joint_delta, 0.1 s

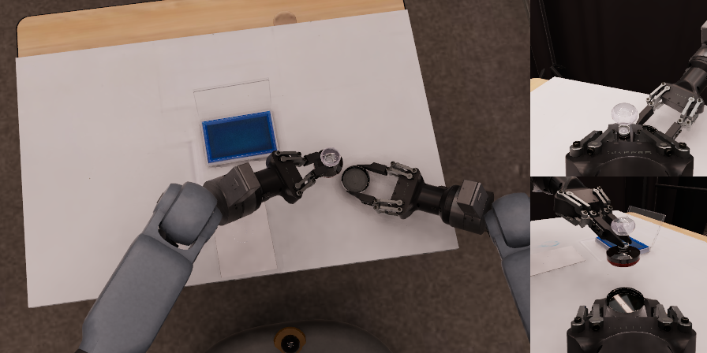R joints -66 61 22 71 8 14 -54, 416 -165 20, 45 78 -43, 86 -50 -1, 51. L joints 47 -68 11 -83 -9 12 36, 444 -111 86, 30 -84 -46, -94 -33 0, 16. Camera 163 43 1219, 23 -3 -97, -14 -99 0

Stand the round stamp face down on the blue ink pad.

R522515489497492492505459 L495519479508487497508484
